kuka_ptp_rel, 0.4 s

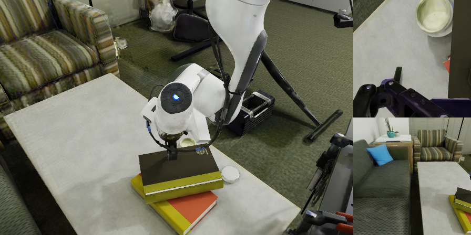R joints -4 69 2 -90 -98 161 43, 625 -28 117, 33 -33 -88, -64 61 -47, 89. Camera 236 446 756, 45 -60 -66, -80 -60 0

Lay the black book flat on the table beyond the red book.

PTP_REL {A1 -12.05, A2 2.77, A3 6.50, A4 3.09, A5 16.85, A6 1.43, A7 -29.95}
